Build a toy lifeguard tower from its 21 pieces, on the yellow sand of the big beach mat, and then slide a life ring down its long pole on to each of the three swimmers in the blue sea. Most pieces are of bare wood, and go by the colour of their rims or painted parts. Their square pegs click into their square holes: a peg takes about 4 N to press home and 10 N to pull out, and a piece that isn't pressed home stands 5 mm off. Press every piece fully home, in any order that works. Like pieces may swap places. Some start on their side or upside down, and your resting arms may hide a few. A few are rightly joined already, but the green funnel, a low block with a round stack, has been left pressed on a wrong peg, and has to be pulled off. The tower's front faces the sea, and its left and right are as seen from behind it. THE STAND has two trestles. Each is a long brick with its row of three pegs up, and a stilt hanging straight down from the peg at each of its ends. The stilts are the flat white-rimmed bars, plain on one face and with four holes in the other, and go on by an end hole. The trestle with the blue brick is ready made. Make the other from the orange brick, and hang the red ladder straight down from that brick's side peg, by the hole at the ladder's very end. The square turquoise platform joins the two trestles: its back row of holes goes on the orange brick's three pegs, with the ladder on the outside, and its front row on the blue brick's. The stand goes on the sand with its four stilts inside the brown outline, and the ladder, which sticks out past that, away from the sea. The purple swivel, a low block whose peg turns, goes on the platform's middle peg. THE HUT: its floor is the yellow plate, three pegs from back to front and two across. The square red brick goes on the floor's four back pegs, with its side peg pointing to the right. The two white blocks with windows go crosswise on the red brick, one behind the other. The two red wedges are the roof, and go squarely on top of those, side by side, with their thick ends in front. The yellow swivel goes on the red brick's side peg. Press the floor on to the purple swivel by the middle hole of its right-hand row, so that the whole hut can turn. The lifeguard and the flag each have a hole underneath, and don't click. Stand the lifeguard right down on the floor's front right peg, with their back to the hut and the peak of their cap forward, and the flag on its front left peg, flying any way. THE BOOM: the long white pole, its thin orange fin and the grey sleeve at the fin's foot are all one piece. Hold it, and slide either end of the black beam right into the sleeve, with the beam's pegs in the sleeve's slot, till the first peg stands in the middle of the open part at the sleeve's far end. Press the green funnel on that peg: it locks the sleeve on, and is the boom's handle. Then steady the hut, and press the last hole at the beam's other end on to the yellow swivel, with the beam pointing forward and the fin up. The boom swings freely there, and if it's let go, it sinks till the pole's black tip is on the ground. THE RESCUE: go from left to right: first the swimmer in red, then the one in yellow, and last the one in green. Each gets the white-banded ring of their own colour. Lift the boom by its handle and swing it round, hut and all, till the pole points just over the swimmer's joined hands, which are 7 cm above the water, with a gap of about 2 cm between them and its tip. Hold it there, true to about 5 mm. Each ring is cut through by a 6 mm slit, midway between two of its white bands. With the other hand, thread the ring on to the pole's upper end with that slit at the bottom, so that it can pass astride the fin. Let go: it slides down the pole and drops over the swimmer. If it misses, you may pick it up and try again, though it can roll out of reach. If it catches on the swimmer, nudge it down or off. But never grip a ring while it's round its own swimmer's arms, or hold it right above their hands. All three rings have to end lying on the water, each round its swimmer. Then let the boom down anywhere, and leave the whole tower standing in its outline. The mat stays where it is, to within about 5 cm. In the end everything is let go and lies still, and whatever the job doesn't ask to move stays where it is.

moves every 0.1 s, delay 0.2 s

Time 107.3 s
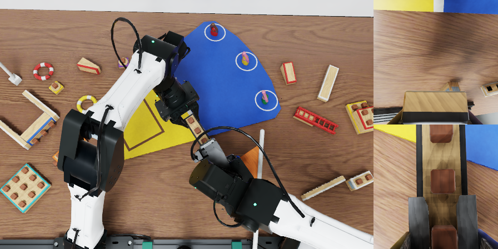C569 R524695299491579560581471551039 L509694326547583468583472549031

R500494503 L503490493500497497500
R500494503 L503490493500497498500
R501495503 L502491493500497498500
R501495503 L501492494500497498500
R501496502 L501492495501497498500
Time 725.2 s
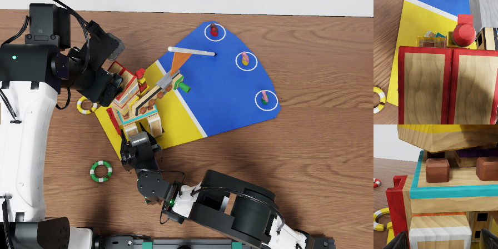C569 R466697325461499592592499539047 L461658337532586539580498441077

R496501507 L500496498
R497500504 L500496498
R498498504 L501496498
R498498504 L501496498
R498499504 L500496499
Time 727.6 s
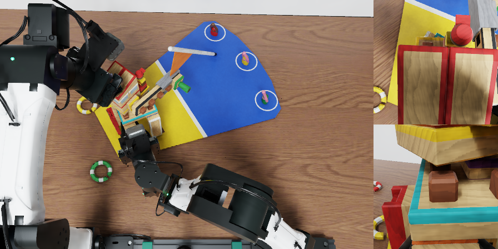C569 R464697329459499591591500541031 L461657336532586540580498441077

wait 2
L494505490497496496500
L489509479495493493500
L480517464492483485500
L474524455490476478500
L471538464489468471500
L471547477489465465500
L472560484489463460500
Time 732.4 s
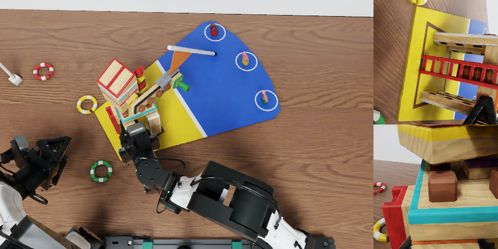C569 R463697330456499590590501544031 L429697311544550574534414538077

R497502496500493498490 L506506497500500496500
R498502496500495499490 L506506497500500496500
R498502495500495499490 L505506497500500496500
R498502495500495499490 L505505497500500497500
R498502495500496499490 L505505497500500497500
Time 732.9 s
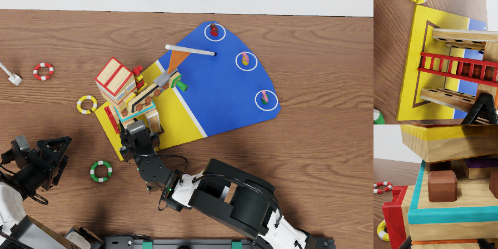C569 R462697331452499588588501548031 L429697311544550574533414538077

R498502495500496499490 L505505497500500497500
R499502495500496498490 L505505497500500497500
R498502495500496498490 L504505497500500497500
R499502495500496499490 L503504498
R499502495500496499490 L502502499
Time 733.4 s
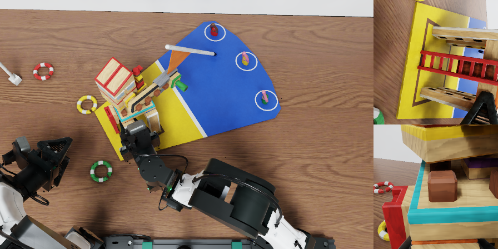C569 R462697331452498587587501549031 L430697310545550574532413539077

R499502495500496499490 L502503500
R498502495500497498490 L501502500
R499502496500497498490 L501502500
R499502496500497499490 L501502500
R498502496500497499490 L501502500
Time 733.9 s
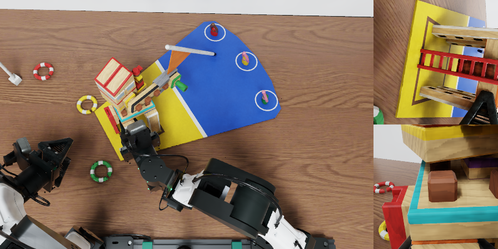C569 R462697331451498587587501549031 L430697310545549574531413538077

R499502496500497498490 L501502500
R499502496500497498490 L501502500
R499502496500497499490 L501502500
R499502496 L501502500
R499502496
R499502496
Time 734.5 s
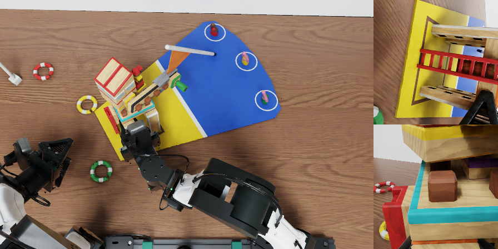C569 R462697331450498587587501550031 L430698310545549575531413538077

R499502496
R499502496
R499502497
R499502497
R499502498
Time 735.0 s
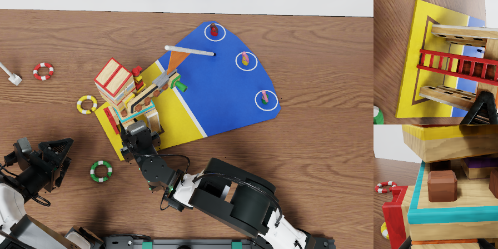C569 R462697330449498586586501551031 L430698310546549574531413538077

R499502498
R499502497
R498501496
R499502497
R499502497
R500501497
R500502497500498498490
R499502497
R499502497
R499502497
R500502497
R500502498
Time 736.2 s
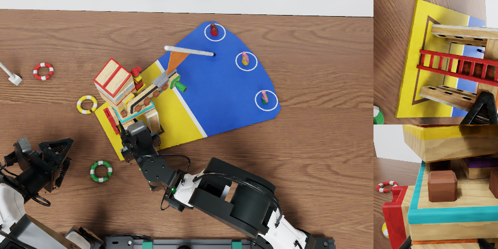C569 R462697330448498586586501552031 L430698310546549574530413538077

R500501498
R500501498
R500501498
R500501498
R500501498
R500501498
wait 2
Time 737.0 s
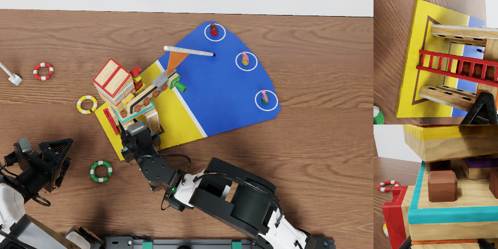C569 R462697330448498585585501552031 L430698310546549574530413538077

hold
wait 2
R500501499500501500515
R500501499500501500515
R500501499500501500513
R501498502
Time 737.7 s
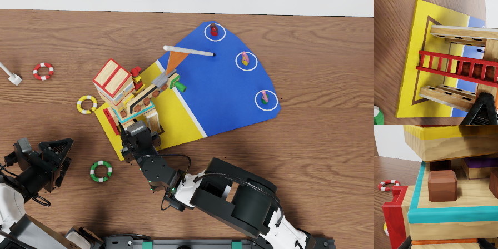C569 R462697329447499585585501553038 L430698310546549574530413538077

R502497504
R502497504
R502498503
R502498504
R502497499501501501500
R501496494
R507495486
R512492480501501503500
R516491481501502503500
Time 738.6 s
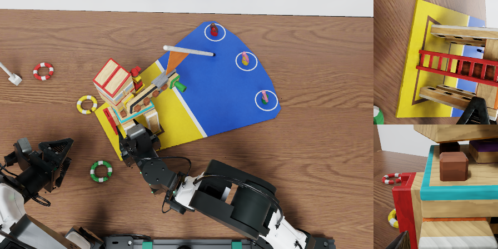C569 R462699327446501584584500554044 L430698310546549574530413538077

R516490484501503503500
R513491492501504502500
R510491498502504502500
R508491504502505503500
R506491505502505503500
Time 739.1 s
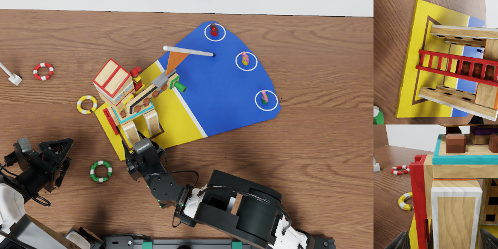C569 R466699319444502583583499556045 L430698310546549574530413538077

R505491505502505503500
R504491505502505503500
R504492505502504502500
R504492505501504502500
R504492505501504502500
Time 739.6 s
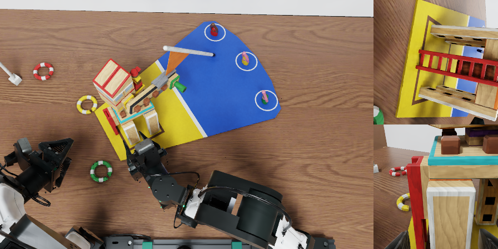C569 R467699318445501583583500556045 L430698310546549574530413538077

R504492505502504502500
R504492505501504502500
R504493505501504502500
R504493505501504502500
R504493505501504502500
R504493505501504502500
R504493505501504502500
R504493505502504502500
R503493504501503502500
R502494503501503502500
R502494503
R501495503
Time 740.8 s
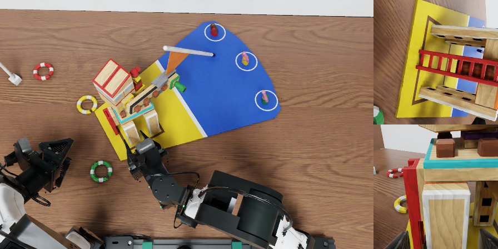C569 R467698319446501584584500554045 L430698310546549574530413538077

R500495502
R500495502
R500495502
R500495502
R500495502
R500495502
R499495502
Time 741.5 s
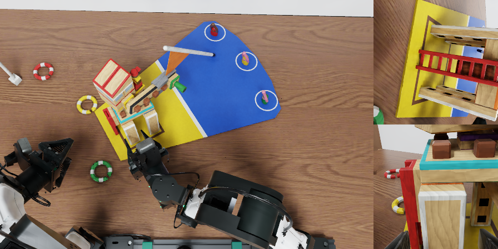C569 R468698319447501585585500553045 L430698310546549574530413538077

R499495501
R499496501
R498496501
R498496501
R498497501
R498497501 L490493506502502504460
R498497501 L481485512504504508460
R498497501 L464473526508509516481
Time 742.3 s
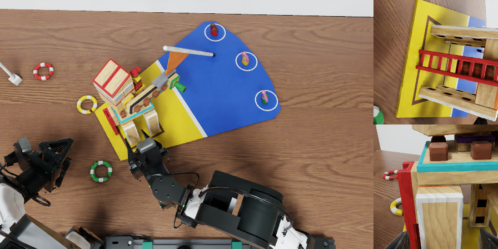C569 R468698319448500585585500552045 L430698310546549574530413539067

R498497501 L451463537513514523500
R498497501 L440462544515517529500
R498497501 L437464547517519533500
R499498501 L435469549519521536500
L434474549519523538500
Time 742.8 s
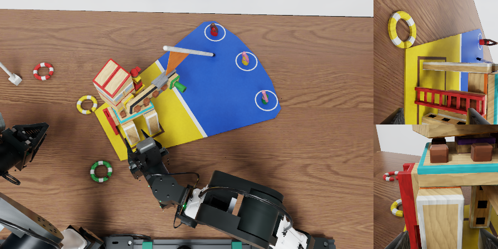C569 R468698320448500585585501552045 L414688323546549574549416525038

L433482550520524540500
L432488551522526543500
L436498549523527545500
L438506548524529548500
L450515543523528546500
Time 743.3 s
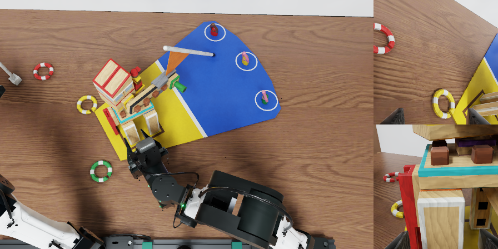C569 R468697320448499585585501552045 L386681344546549574581442489038

L460522538522527545500
L476519528517520535500
L485515520513515526500
L493509511507509515500
L498507505503505508500
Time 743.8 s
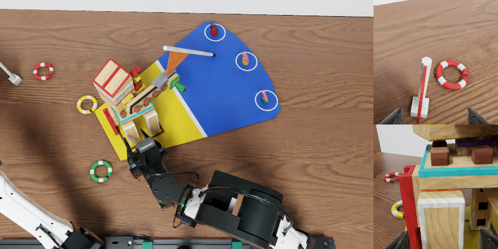C569 R468697320448499585585501552045 L368689360544550575588491454038

L501505502501503504500
L501504501
L501504501
L501504502
L501504501
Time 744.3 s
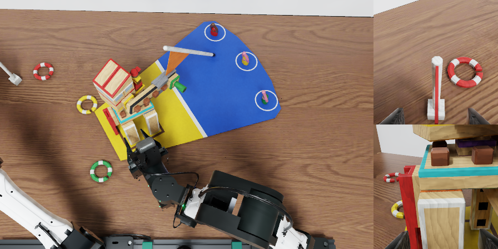C569 R468697320448499585585501552045 L366691362544550575586501449038

L501504501
L501504502
L502504502
L501504501
L502504501
L502504502
L502504501
L502504501
L502504501
L501504501
L501504502
L501504502
L501504502
L501504502
L501504502
L501504502
L501503501
L501503501
L501504502
L501503501
L503506504
L504508507
L509513513
L512515517
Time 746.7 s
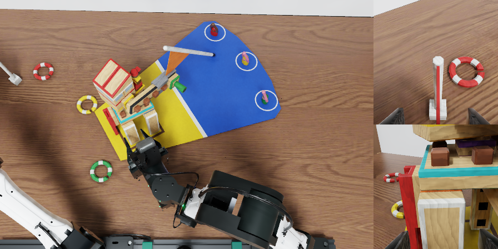C569 R468697320448499585585501552045 L366691362544549575586503448038

L515515518497500498500
L515511518497499498500
L512508515497499498500
L510504512497498498500
L505499508
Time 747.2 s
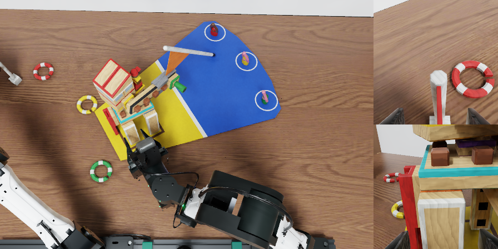C569 R468697320448499585585501552045 L371699369545550574585503447038

L503499503498498498500
L501496501
L501495501
L501495501
L501495500
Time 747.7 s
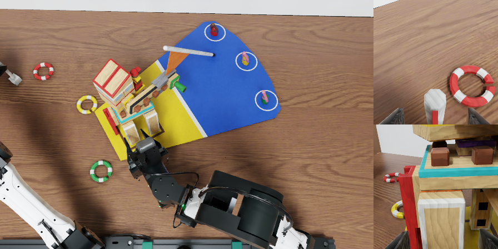C569 R468697320448499585585501552045 L373700372545550574585501448038

L501495500
L501495500
L501495500
L501495500
L501495500
L501495500
L501495500
L501495500
L501495500
L501494500
L501494500
L501494500
L500493501
L500493501
L500493501
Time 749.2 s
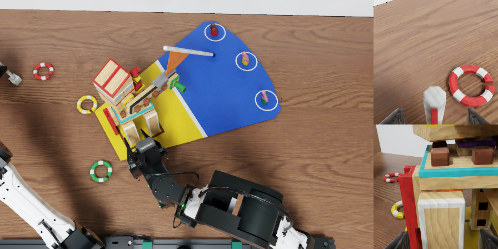C569 R468697320448499585585501552045 L373701372545551574585500448038

L500493501
L500493501
L500493501
L500493501
L500493501
L500493501
L500493501
L500492501
L500493501
L500493501
L500492501
L500492500
L500492500
L500492500
L500492500
L500493500
L500492500
L500492500
L500493500
L500493500
L500493500
L500493500
L500493500501500502462
L500493500501500501462
L500494500501501501487
L500498500500501500492
L500498500500500500492
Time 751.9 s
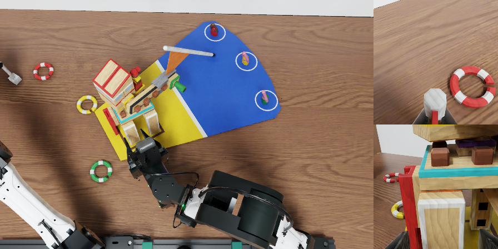C569 R468697320448499585585501552045 L373700372544551574586501448008

L499497502501500501492
L499497501
L499498501
L499498501
L499498501
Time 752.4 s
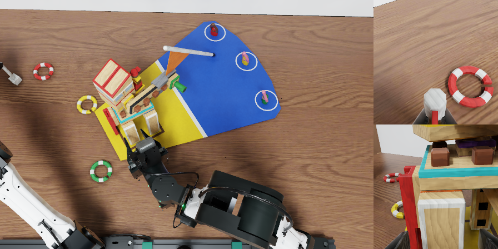C569 R468697320448499585585501552045 L373700372544551574586500448008

L499497501
L499498501
L499498501
L499498501
L499498501
L499498501
L499498501
L499498501
L499498501
L499498501
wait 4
R511498499498500500500 L500495500
R523495498496500501500 L500490500
R539485494493498507500 L503479500
R549479493489497513500 L505471501
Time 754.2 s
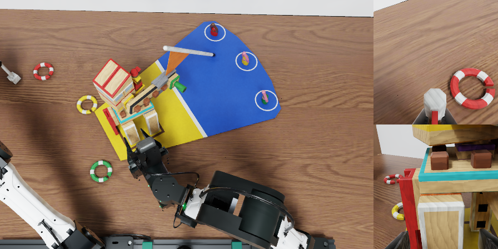C569 R469695319448499585585502552045 L373698372544551574586501448008

R546478504483494524500 L517458505500502501492
R538480513479491533500 L527448509500502502492
R527486526475487539500 L544444509499503502492
R518488530473483542500 L554439508499503502492
R509492520476482535500 L561437503498502501492
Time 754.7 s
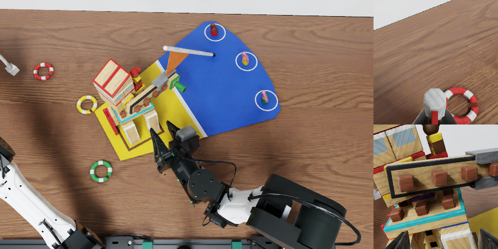C569 R486681322447493584579532552045 L378685374546551573584501446008

R502496508479482528500 L562443498497501500492
R496499498486485517500 L561452492495500498492
R496502496491490510500 L560457489495500498492
R497503497495494505500 L560460484495499498492
R499504498497497502500 L560461480496499498492
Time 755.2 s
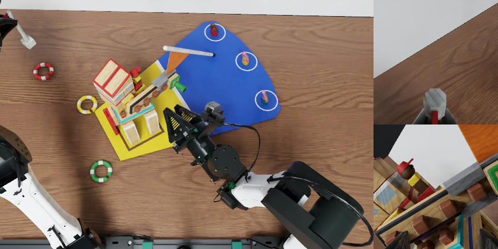C569 R491677329438489578552569551045 L405655375547551572580509440008

R500505500 L560461475496499498492
R501505501 L559462472497499498492
R501505501 L557467466497498497492
R501505501 L556471462496498497492
R501505501 L553475461498498497492
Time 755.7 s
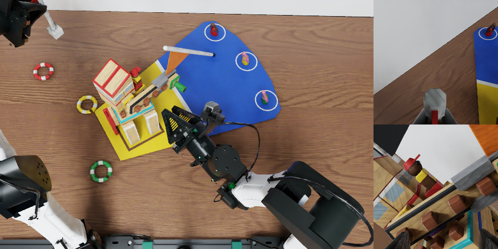C569 R490676328436488576548572551045 L432633364550550571577513437008

R502505501 L552479462499498496492
R502505501 L550499472499498495492
R501505500 L548517481499499494492
R501505500 L537543492495498493492
R501505500 L525559500492497493492
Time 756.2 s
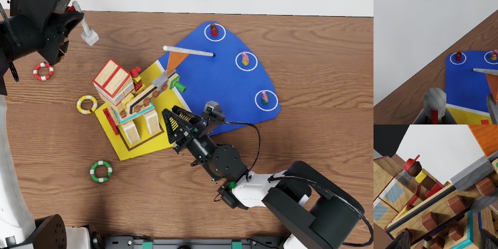C569 R490676329436488576547572551045 L458617346554541573574519435008

R501505500 L509566505490495495492
R501505500 L500566506490495497492
R501505500 L495560511489495498492
R501505500 L495556515487496498492
R501505500 L495549515487497499492
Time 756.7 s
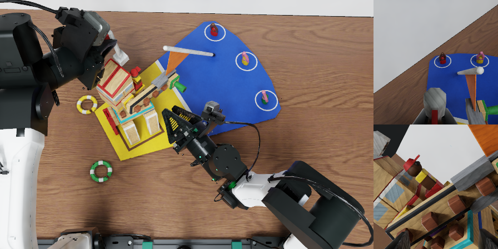C569 R490676329436488576547572551045 L467633345557538572574514434008

R501505500 L494546515487497499492
R501505500 L495538511489497499492
R500505500 L495529508492497500492
R500505500 L496525506493498500492
R500505500 L496524506493498500492
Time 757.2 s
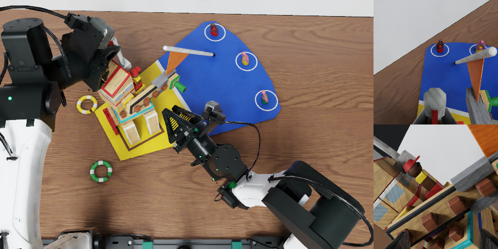C569 R491676329436488576547572551045 L467642348557543570575509434008

R500505500 L496524506493498500492
R500505500 L496524506493498500492
R500505500 L496524506493498500492
R501504500 L496524506493498500492
R501503499 L497521504494498500492
R501502499 L498514502496498500492
L499506501
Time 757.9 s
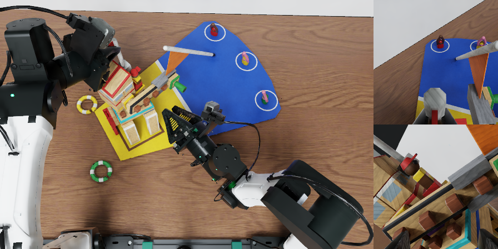C569 R491677329436489576547572550045 L467645349556546569575507435008

L499503500
L500503500
L500502500
L500502500
L500502500
L500502500
L500502500
L500502500
L500502500
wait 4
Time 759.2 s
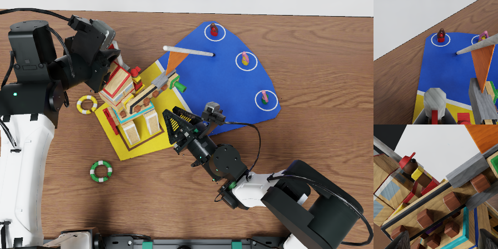C569 R491678329436489576548572550045 L466648349555547569576505436008

L500502501
L500503501
L500505502499500499492
L500506502
L500504502
L501502501
L501499501
hold
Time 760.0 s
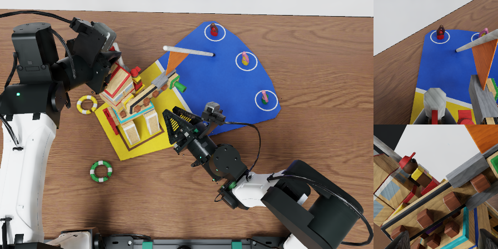C569 R491678329436489576548572550045 L466650350555548568577504436008

L500498501
L500498501
L501498501
L501498501
L501498501
L500498501
L500498501
L501498501
L501497500
L500498500
L501498500
L501498500
L500498500
L501498500
L501498500
L501498500
L501498500
L501498500
L501498500
L500498500
hold
L501500501499501499492
L501501502
L501501502
L501498501
L501496500
L501496500
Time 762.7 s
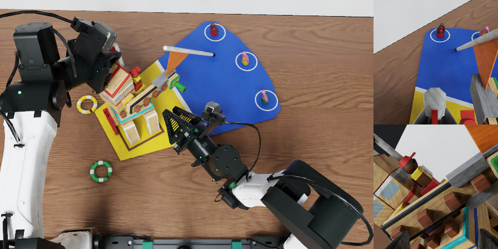C569 R491678329436489576548572550045 L466651350555549568577503436008

L501496500
L501496500
L501496500
L501496500
L500496500
L500496500
L500496500
L499496501
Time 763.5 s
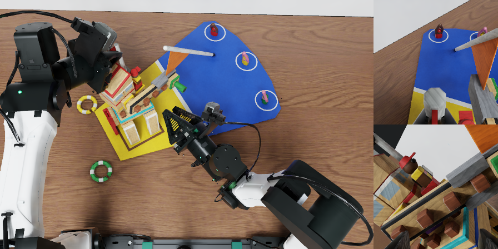C569 R491678329436489576548572550045 L466651350556548567576502435008

L499496501
L499496500
L499496500
L499496500
L499495500
L499496500
L499496500
L499496500
L499496500
L499496500
L499496500
L499496500
L499496500
L500497500
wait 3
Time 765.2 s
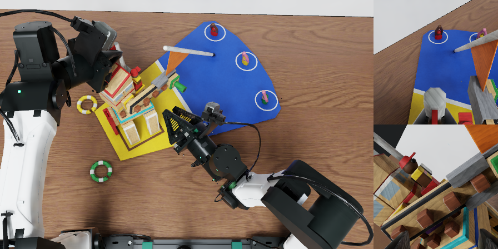C569 R491678329436489576548572550045 L466651350556548567576502435008

L499500500
L498501501500499500492
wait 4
L499504502499500500508
L499509504497500500500
L499513505496500500500
L499515506496500500500
L500514504497500500500
L501515502498499501500
L501513501
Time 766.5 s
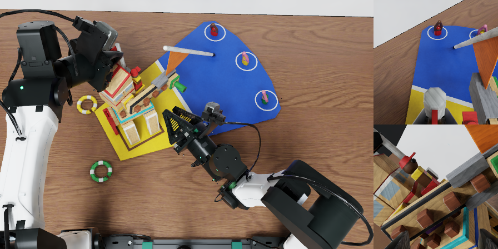C569 R491678329436489576548572550045 L466654352556550566576500435008

L499514500497499501500
L500511497497499501500
L500506496499499501500
L500507496
L500507496
L500507496
L500507496
L500507496
L500507496
L500507496
